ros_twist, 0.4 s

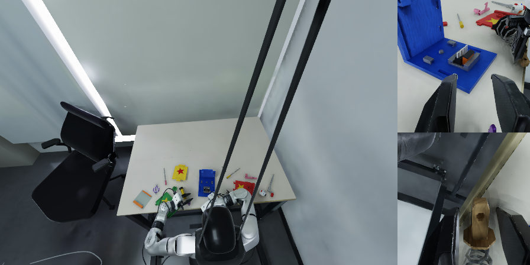R 219 -45 14, 7 -16 -99, 90 44 -1, 27. L 262 115 83, 39 -90 -18, -92 -40 0, 28. Camera -77 75 1094, 65 -4 -76, -9 -100 -2

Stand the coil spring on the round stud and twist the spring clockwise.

right_twist: {linear: {x: 0.001, y: 0.000, z: 0.001}, angular: {x: 0.00, y: -0.01, z: -0.01}}
right_gripper: {position: 0.000}
left_twist: {linear: {x: 0.000, y: 0.000, z: 0.000}, angular: {x: 0.00, y: 0.00, z: 0.00}}
left_gripper: {position: 0.026}
